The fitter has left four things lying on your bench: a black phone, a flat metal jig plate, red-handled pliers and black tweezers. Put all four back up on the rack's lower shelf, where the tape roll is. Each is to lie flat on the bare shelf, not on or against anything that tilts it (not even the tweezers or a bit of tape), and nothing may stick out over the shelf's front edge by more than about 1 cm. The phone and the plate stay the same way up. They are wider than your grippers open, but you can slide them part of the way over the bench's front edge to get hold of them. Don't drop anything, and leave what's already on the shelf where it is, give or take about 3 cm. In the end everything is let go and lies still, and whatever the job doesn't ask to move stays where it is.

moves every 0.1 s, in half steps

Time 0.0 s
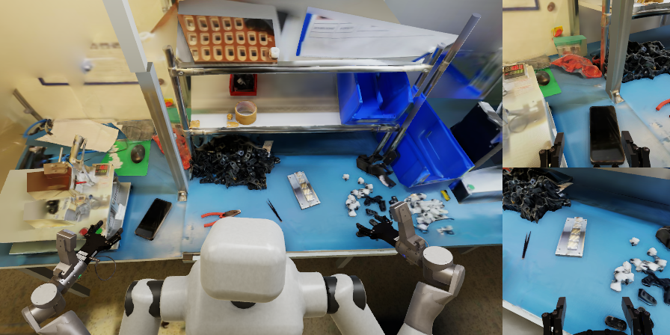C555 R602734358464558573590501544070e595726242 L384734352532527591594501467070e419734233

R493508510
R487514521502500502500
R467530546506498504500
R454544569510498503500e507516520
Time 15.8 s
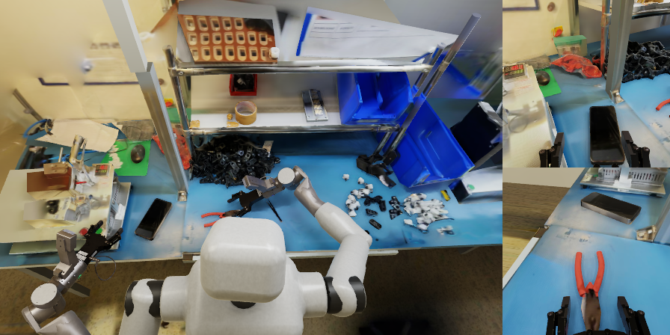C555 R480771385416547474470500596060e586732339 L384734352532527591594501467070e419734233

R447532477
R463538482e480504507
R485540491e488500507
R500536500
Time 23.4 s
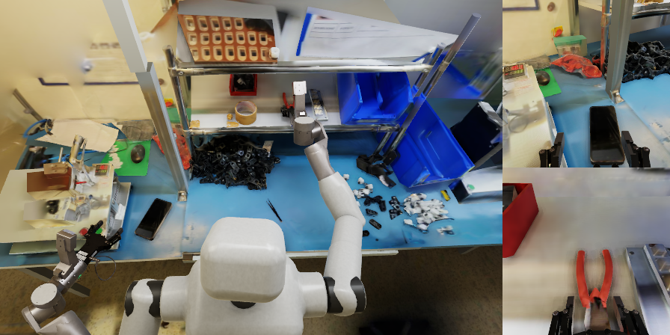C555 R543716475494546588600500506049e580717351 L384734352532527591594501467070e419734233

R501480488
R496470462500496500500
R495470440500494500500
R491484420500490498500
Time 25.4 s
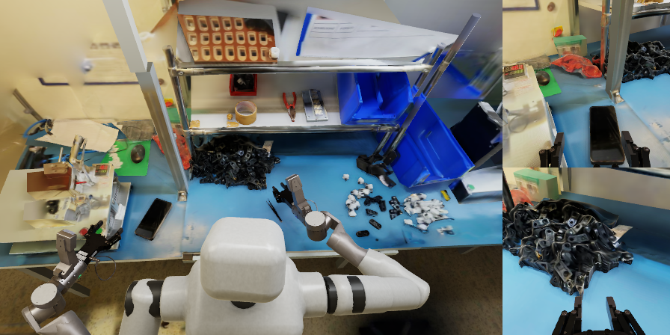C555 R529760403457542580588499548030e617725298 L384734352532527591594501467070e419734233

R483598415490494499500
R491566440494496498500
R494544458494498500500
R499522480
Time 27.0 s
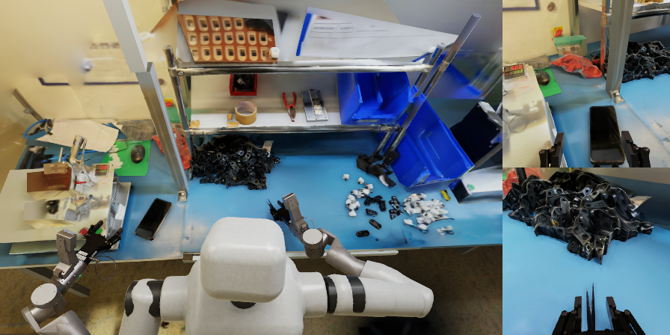C555 R527771392456545578587500550030e618724293 L384734352532527591594501467070e419734233

R503528490
R502540492
R500544496
R500540498
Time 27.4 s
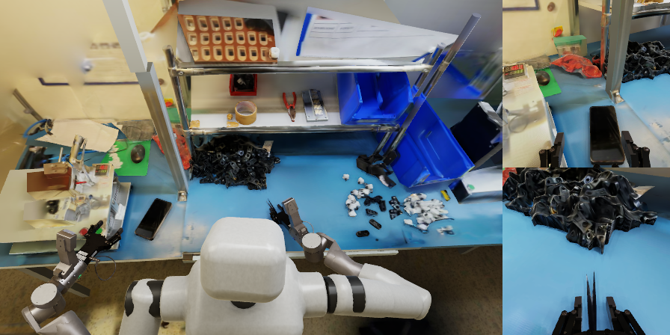C555 R527778391456545578587500550030e617726292 L384734352532527591594501467070e419734233

R500532498
R500516498500500500470
R500512496498500498470
R500512494496500498482
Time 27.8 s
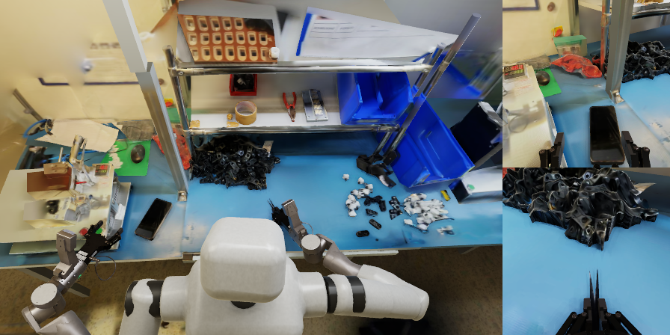C555 R527781391456544578587499549009e616727292 L384734352532527591594501467070e419734233

R500510496496500500491
R500510496498500500491
R500510496498500500491
R500500494
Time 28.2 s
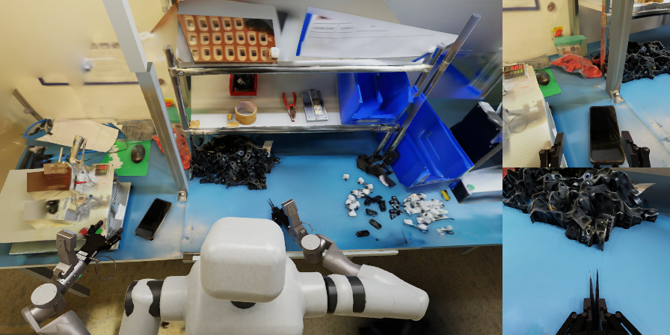C555 R527781391456544578587500549009e617727292 L384734352532527591594501467070e419734233

R500490494
R500468496
R502448502
R500452504
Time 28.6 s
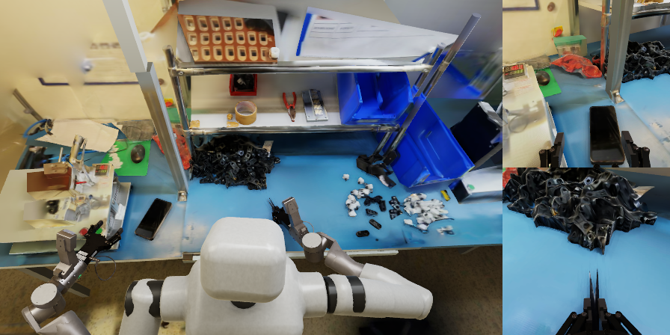C555 R527775390456545577587501549009e618725292 L384734352532527591594501467070e419734233

R500464506e502496494
R500480504e500502494
R500490500
hold
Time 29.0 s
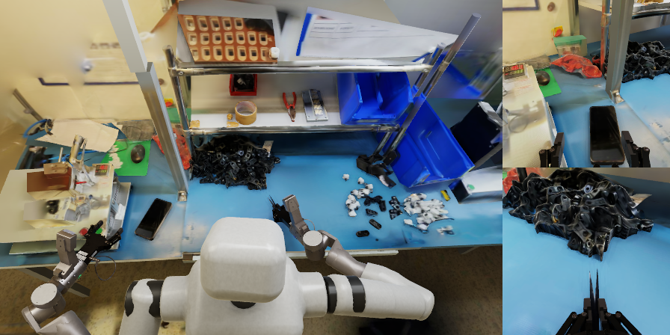C555 R527772391456545578587500549009e618724292 L384734352532527591594501467070e419734233

hold
hold
hold
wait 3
R500490508
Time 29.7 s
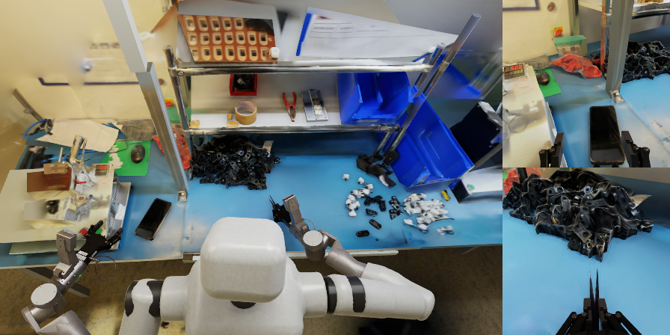C555 R527772391456545578587500549009e618724292 L384734352532527591594501467070e419734233

R501480516502498500491
R500450536506492502491
R501430552508490504491
R506402568512492505491
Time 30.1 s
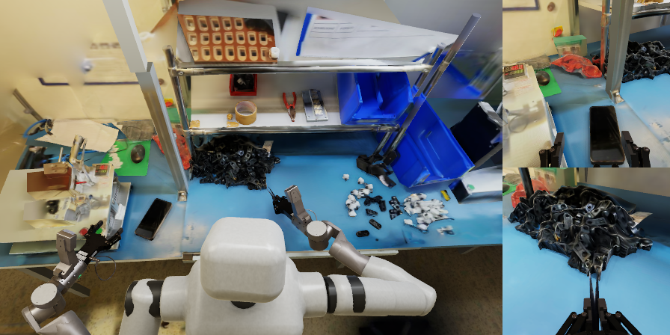C555 R526761397450542576584501554009e619722295 L384734352532527591594501467070e419734233

R508390570512492505491
R508378568512496503491
R508374564512498503491e486518531
R500368560510502503491e474534540
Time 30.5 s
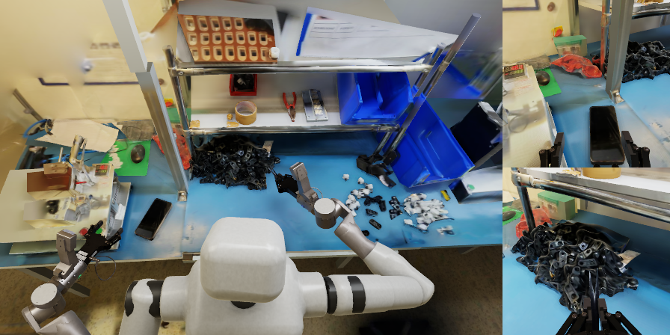C555 R527739409447536576582500557009e618722302 L384734352532527591594501467070e419734233

R499370558508506506491
R496372562508508504491
R498380568506512502491
R491400581502514502491
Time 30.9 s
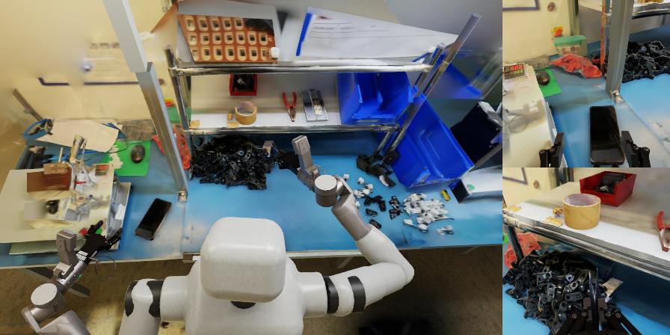C555 R528719420451534580585499552009e611727314 L384734352532527591594501467070e419734233

R487422591500514500491e426512608
R485448593498514500491
R488464595496514500491
R488482595494514498491
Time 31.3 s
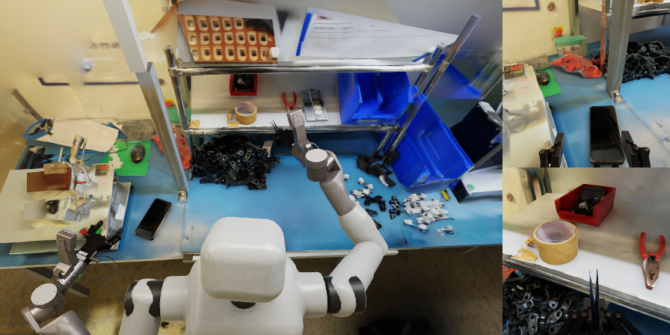C555 R527709438461537584591500542009e597728333 L384734352532527591594501467070e419734233

R490488595494514496491
R487498593494514496491e452458563
R489500593494514498491e453452559
R489506591494514498491
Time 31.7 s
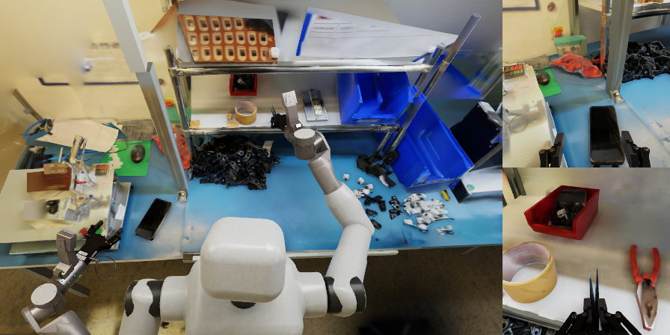C555 R525709457471542586595500532009e587721346 L384734352532527591594501467070e419734233

R489510591494516498491
R486518575494510498491
R488520561496506498491
R494520540
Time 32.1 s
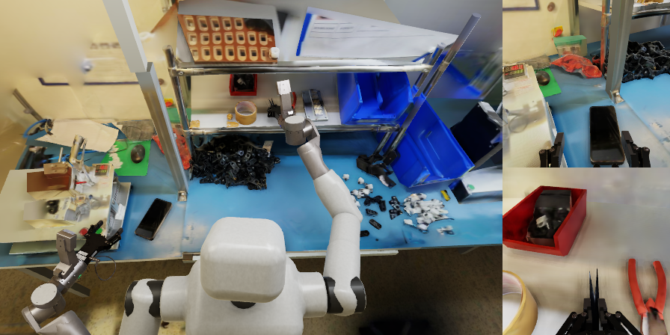C555 R524713474478545587597501524009e577714353 L384734352532527591594501467070e419734233

R491518523
R495510510
R496502504
R496498502
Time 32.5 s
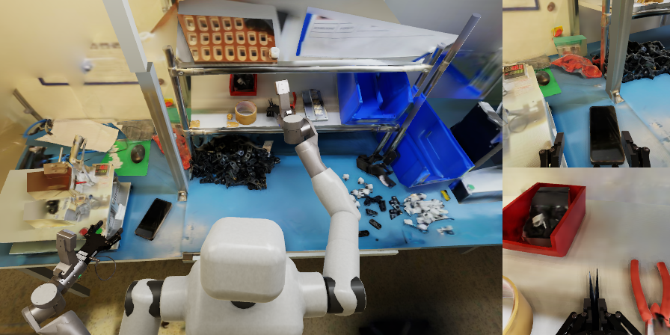C555 R524715476479545587597501523009e575713354 L384734352532527591594501467070e419734233

R496498500
R496500500
hold
R496500500
R496500500
R496500500
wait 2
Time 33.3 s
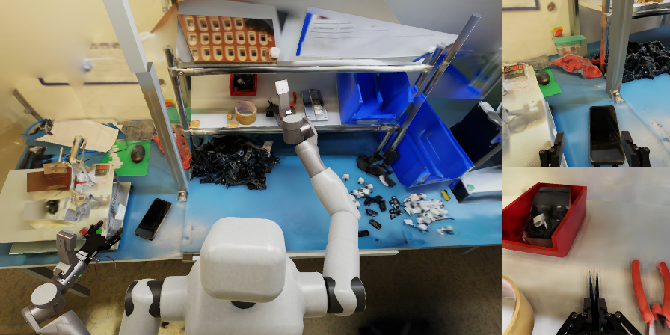C555 R523715476479545587597500524009e575713354 L384734352532527591594501467070e418734233

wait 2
R500506500 L508506508498500502500
R500514500 L517510517494502502500
R500514500500500500517 L536524536488504505500e472480496
R502510498498500500517 L549538553482504507500e460480502
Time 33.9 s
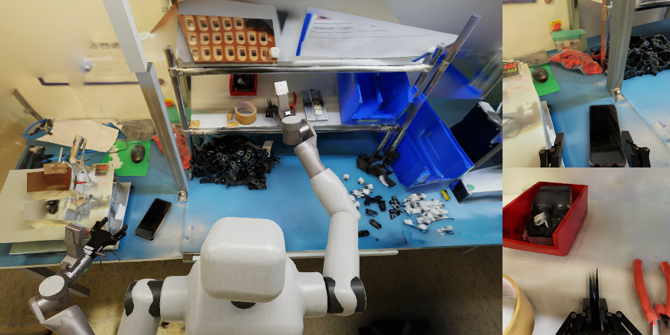C555 R523716476479545587597500524011e575714354 L387736356531531590594502467070e416733233

R504490494500500500514 L562560563476506507484
R505476490 L560570571477506509484
R512466461504500502500 L556578573476506507475
R520464433 L550582573476504505484
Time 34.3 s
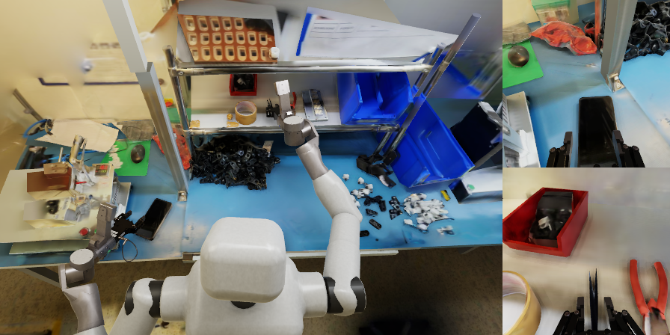C555 R524711471478544587597500524024e578716352 L398753372529551581594501465046e404733241

R523478415506500502500 L542578566480500505490
R523484409508500502500 L535572558482500505500
R522490405506498502500 L526550539486500503500
R524486404508498502500e557532447 L515528525492500500500
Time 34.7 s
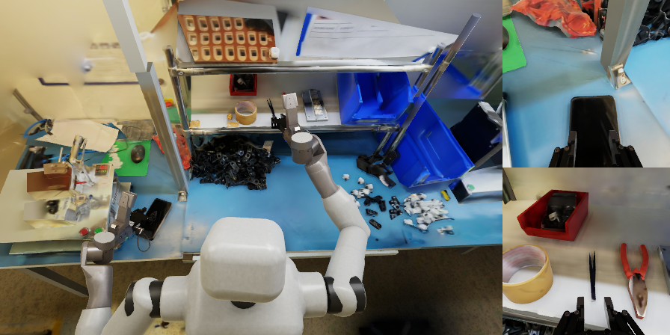C555 R528707452477539589597500525024e586725344 L404766381527561575594500466040e396736251

R527486406508500502500e559522446 L507512514
R527486408508500502500 L502504506
R518490433506498502500
R513496455
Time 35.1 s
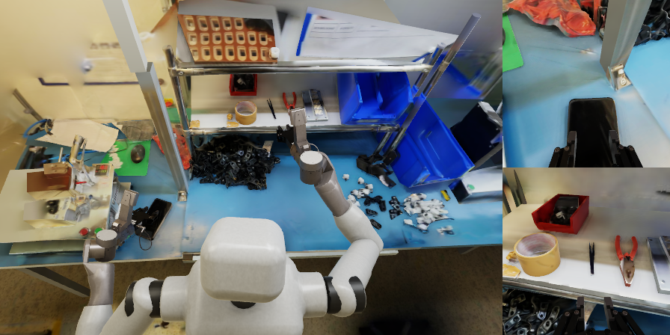C555 R531704438476534591597500525024e595728335 L404767382527561574594499466040e396737253

R509500479
R504500494e516490495
R504502498e516488497
R506500500
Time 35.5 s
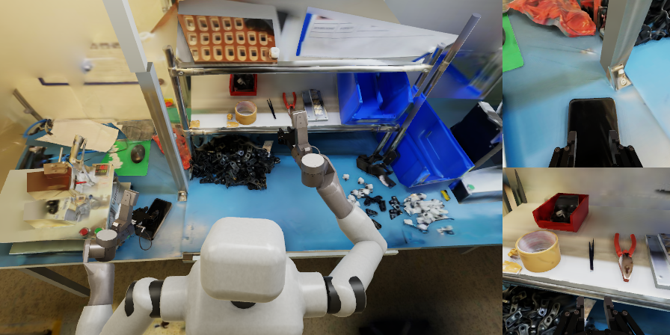C555 R532704435476534591597501525024e597728334 L404767383527561574594499466040e396737253

hold
hold
hold
L505502512
L510506525
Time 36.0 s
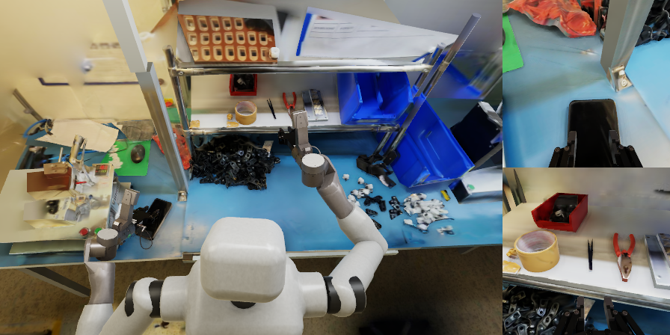C555 R533704435476534591597500525024e597727334 L405767384527561574594500466040e395738255

L519510553
L526514575
L533512588
L535512592
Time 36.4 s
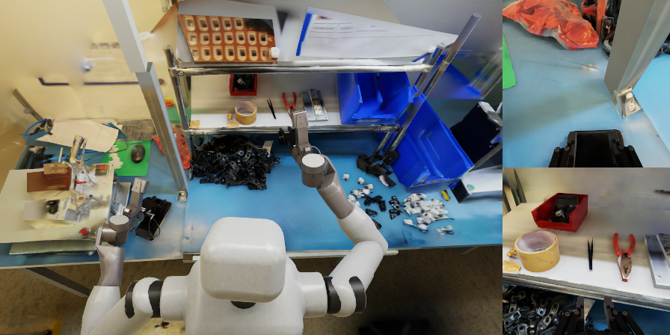C555 R533704435476534591597500525024e597727333 L410771399527562574594500466040e393742268

L528526570
L519538545
L509544516
L502538500
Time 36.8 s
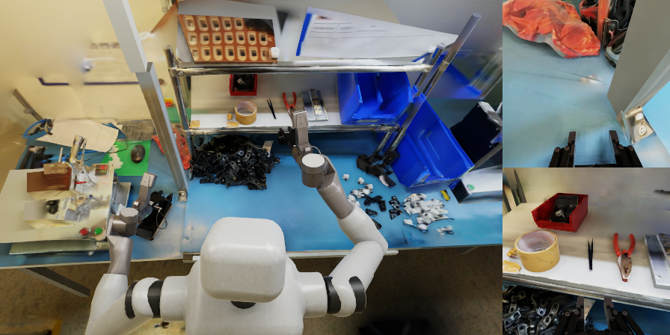C555 R533704435476534591597500525024e597727333 L413777406527561574594500466040e394745275

L489524479500494500500
L480512463498490500500
L473504449500486500500
L467504442500480498500
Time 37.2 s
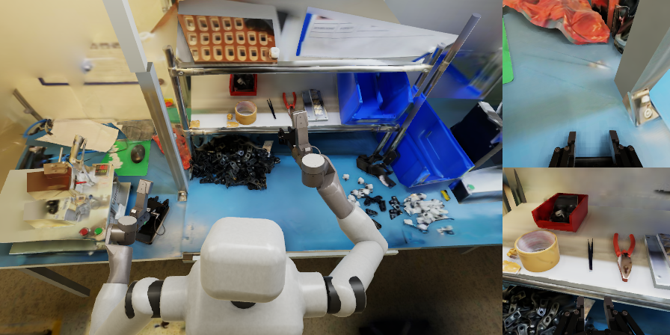C555 R533704435476534591597500525024e598727333 L408779400520561577596501474040e398746268

L468506436498478498500
L470506434498478498500
L472506432498478498500
L472508430498478500500
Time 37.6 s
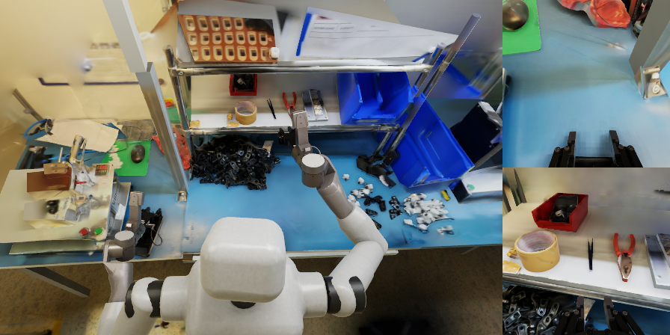C555 R533704435476534591597500525024e598727333 L402778389510561579599500487040e405746256

L476508429498478500500
L478508429498480498500
L485506443498484498500
L487504455498486500500
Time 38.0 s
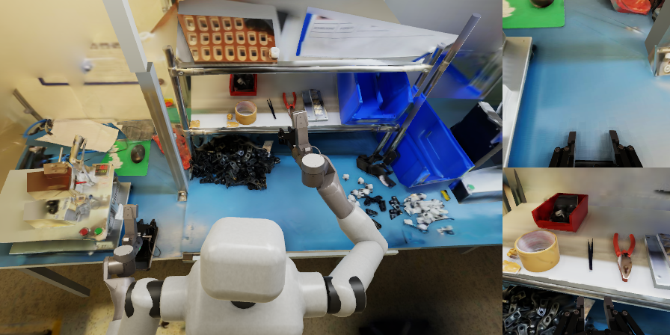C555 R533704435476534591597500525024e598727333 L397779376498561579600500502040e415743244

L495488478502496502500
L498474494504506504500
L491460488509514510500
L485456475513518513500
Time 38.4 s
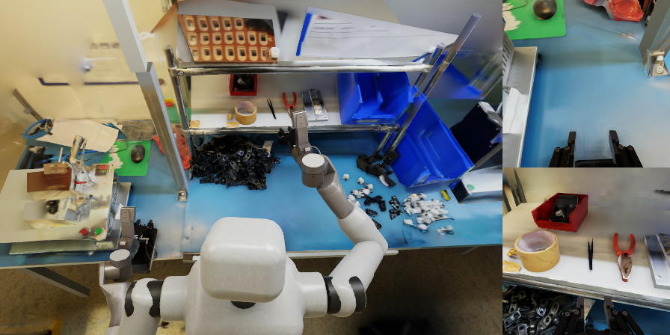C555 R533704435476534591597500525024e598727333 L397773373500557582600504496040e415738239

L479468447517528525500
L476476431522534533500
L479492409522532539500
L482492399525530543500
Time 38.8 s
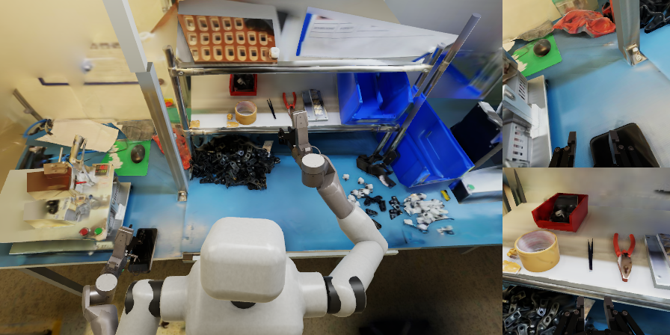C555 R533704435476534591597500525024e598727333 L394765360509540591591533476040e419724226

L492496390523524545500
L493494388525518549500
L502498390525514549500
L504502390523508551500
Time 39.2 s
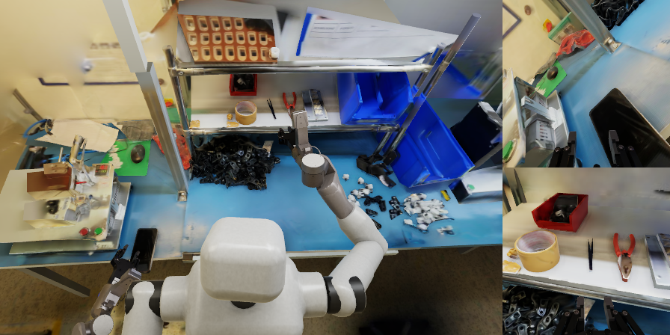C555 R533704435476534591597500525024e598727333 L394763342512527595571565473040e433715219

L506510399523502553500
L507514407525500553500e608540528
L506528430525496553500e561524520
L509544441523492555500
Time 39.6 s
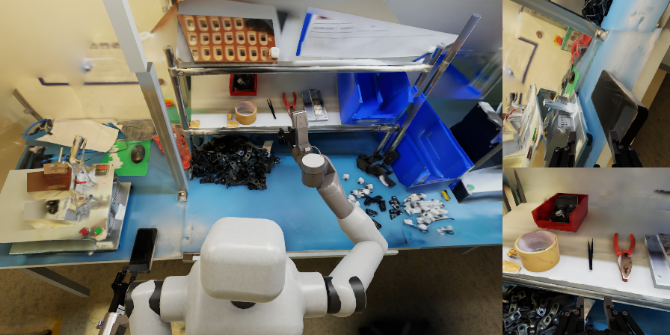C555 R533704435476534591597500525024e598727333 L396767323504514599537592485040e452721222

L521560455523492559500
L530572460526492565500
L534562472521496553500
L533548484516500537500e470512502
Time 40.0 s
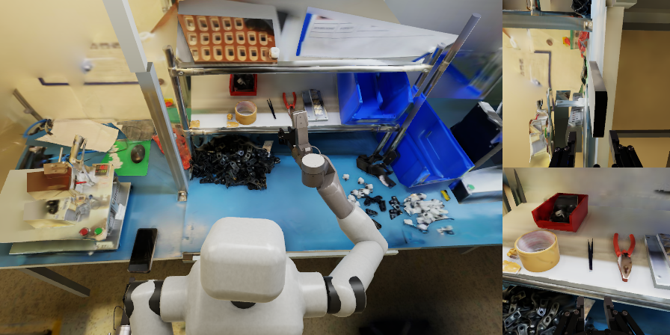C555 R533704435476534591597500525024e598727333 L399778318496501600503600499040e452724224

L514524495507498512500e467496492
L506510498
L502504496
hold
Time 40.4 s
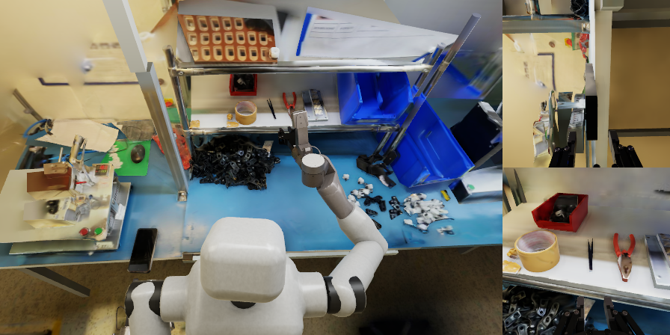C555 R533704435476534591597500525024e598727333 L400780318496500600500600501040e448724223

hold
L498500508
L499500516500502500500
L498498534500506500500e458496494
L497498548500506500500e442496493
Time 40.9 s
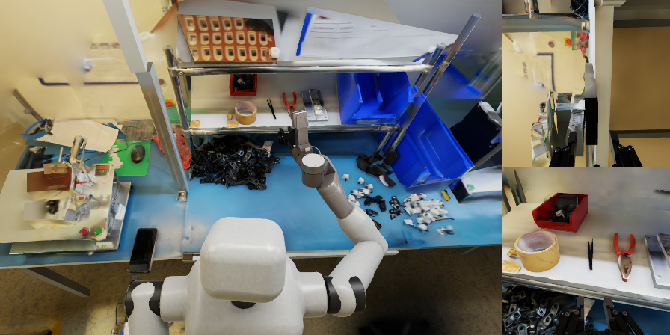C555 R533704435476534591597500525024e598727333 L399780322497500600500600500040e444725223

L503500552500508500500
L501500552500508500500
L498496542502506500500e454504503
L498496530e452494499
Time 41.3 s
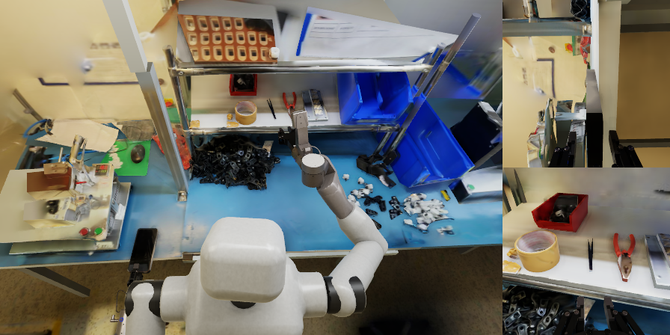C555 R533704435476534591597500525024e598727333 L398779332501499600500600501040e436726224

L505504514498504500460
L504502504498502500460
L502500500498500500474
L500500498500500500484
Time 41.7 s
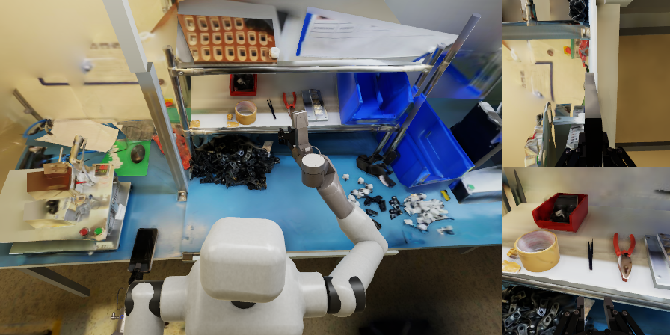C555 R533704435476534591597500525024e598727333 L399780333502500600500600500017e433725224

L500500498500500500484
L500500498500500500484
L500492502
L500486504
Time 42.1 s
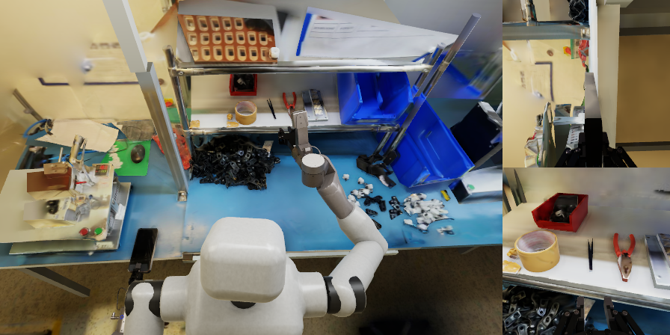C555 R533704435476534591597500525024e598727333 L399779333502500600500600500017e433725223

L498468506
L498452508e481462483
L500458508e475462483
L506474506
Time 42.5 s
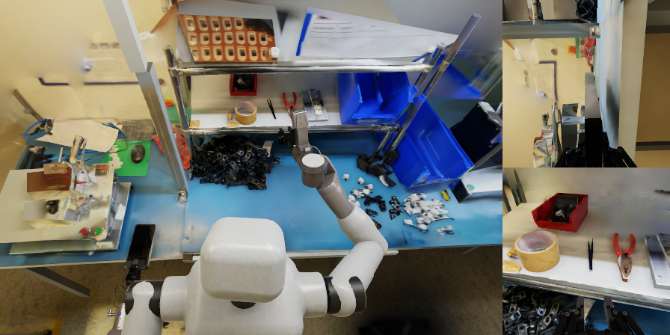C555 R533704435476534591597500525024e598727333 L398772334502500600500600500017e431720221

L504486502
L500492500
L498496500
L498496500
L498496500
L498496500
L498496500
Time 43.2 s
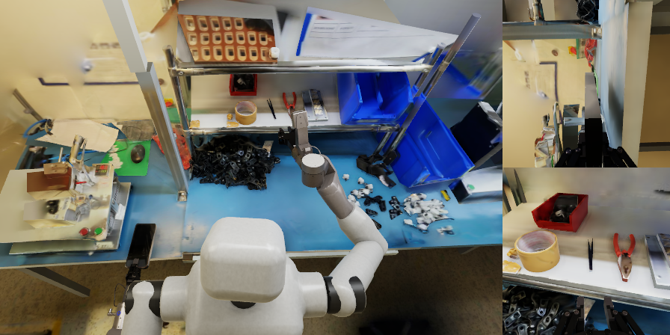C555 R533704435476534591597500525024e598727333 L399771335502500600500600500017e431719221

hold
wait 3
L510492505
L521486513502502500490
L548470529506504500490
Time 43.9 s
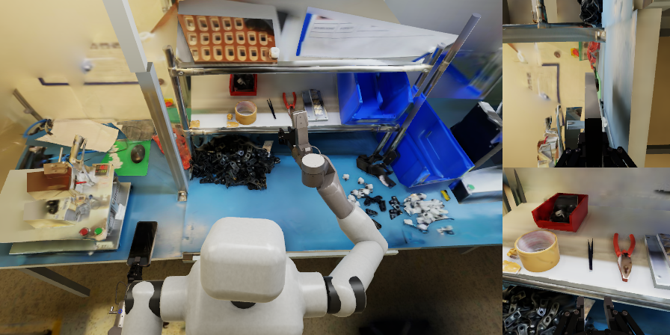C555 R533704435476534591597500525024e598727333 L402769337503499600500600501017e431718220

L569458542510506499490e498492496
L587444555514508497490e494496498
L600444562512510497490
L604440570514508499490
